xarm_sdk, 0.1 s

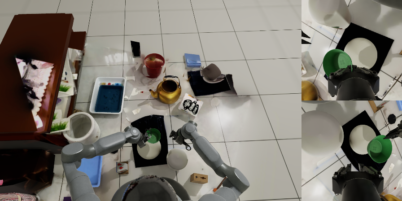R 473 -169 209, 15 26 -95, 50 81 30, 24. L 472 15 179, 18 -29 -94, -49 80 -34, 4. Camera 66 -1 1542, 48 -2 -88, -4 -100 0
right.set_servo_cartesian([472.6, -168.7, 208.5, 162.5, -0.3, 148.2])
right.set_gripper_position(215)
left.set_servo_cartesian([472.4, 14.5, 178.9, -160.4, 0.0, -148.5])
left.set_gripper_position(33)

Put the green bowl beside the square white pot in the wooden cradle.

right.set_servo_cartesian([468.3, -199.2, 197.5, 163.9, -0.4, 147.0])
right.set_gripper_position(213)
left.set_servo_cartesian([460.3, 26.6, 188.7, -160.2, -0.2, -147.1])
left.set_gripper_position(0)
